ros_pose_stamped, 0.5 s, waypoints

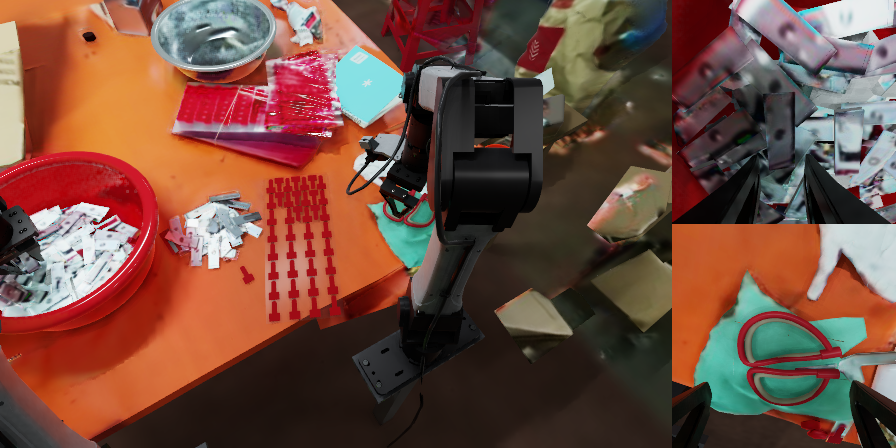R 236 -366 59, -3 4 -100, 47 -88 -5, 98. L 429 277 68, 7 1 -100, 21 -98 0, 34. Camera -117 -1 706, 47 -27 -84, -49 -87 1
right_pose: {position: {x: 0.2357, y: -0.3660, z: 0.0589}, orientation: {x: -0.970, y: -0.241, z: 0.012, w: 0.023}}
right_gripper: {position: 0.0982}
left_pose: {position: {x: 0.4292, y: 0.2770, z: 0.0685}, orientation: {x: -0.994, y: -0.106, z: -0.036, w: 0.003}}
left_gripper: {position: 0.0336}

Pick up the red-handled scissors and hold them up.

right_pose: {position: {x: 0.2410, y: -0.3668, z: 0.0170}, orientation: {x: -0.971, y: -0.237, z: 0.011, w: 0.018}}
left_pose: {position: {x: 0.4296, y: 0.2766, z: 0.0712}, orientation: {x: -0.993, y: -0.111, z: -0.041, w: 0.006}}
left_gripper: {position: 0.0344}
